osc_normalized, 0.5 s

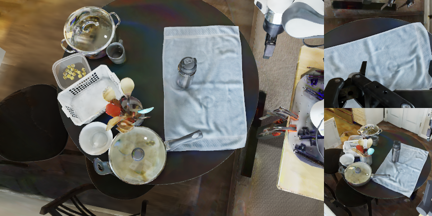R 391 -118 407, -20 23 -95, 0 97 23, 89. Camera 667 400 1383, 5 -19 -98, -97 -26 0

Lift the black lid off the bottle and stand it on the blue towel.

[0.485, 0.126, -0.102, -0.078, -0.107, 0.207, -1.00]
